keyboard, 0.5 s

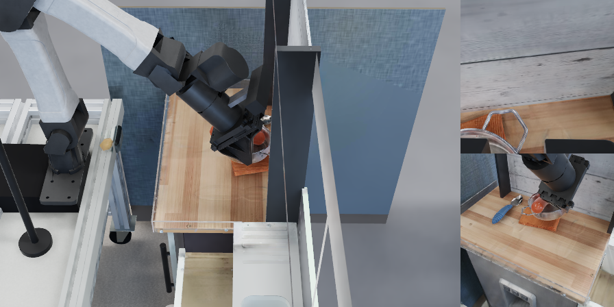R 25 819 784, 68 73 -10, -15 1 -99, 6. Camera 881, 0 72 70, 100 0 0

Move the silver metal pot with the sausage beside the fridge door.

> a51 f3 s50 x6
